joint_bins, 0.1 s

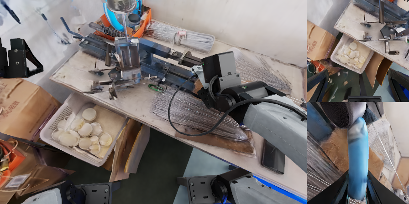R joints 13 71 44 -30 32 -22, 311 -247 88, 57 -41 -71, 23 -76 61, 25. L joints 14 77 97 -83 6 10, 274 279 262, 47 1 -88, 4 -100 1, 98. Camera 57 5 508, 45 -6 -89, -6 -100 3

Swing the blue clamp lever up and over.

136 136 140 115 143 114 51 128 128 128 128 128 128 255
